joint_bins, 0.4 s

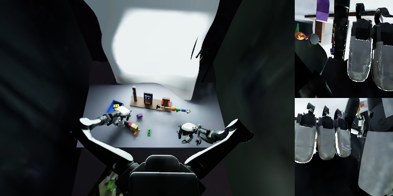R joints -77 -40 47 -15 53 -20, 234 -177 74, -56 73 -40, -83 -52 20, 19, tips 43 100 72, 45 53 77, 22 79 11, 36 77 -2, 48 76 -19. L joints 55 -49 64 21 -24 33, 364 251 29, -37 -35 -86, 89 -41 -21, 42, tips 15 -108 83, 20 -39 84, 16 -73 18, 32 -72 8, 49 -71 -4. Camera -127 50 1248, 51 3 -86, 6 -100 0

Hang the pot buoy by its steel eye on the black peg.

128 128 128 128 128 128 72 128 128 128 128 128 128 128 128 128 128 128 128 128 128 128 132 125 127 114 126 141 26 128 130 128 128 126 128 128 128 128 128 128 128 128 128 128
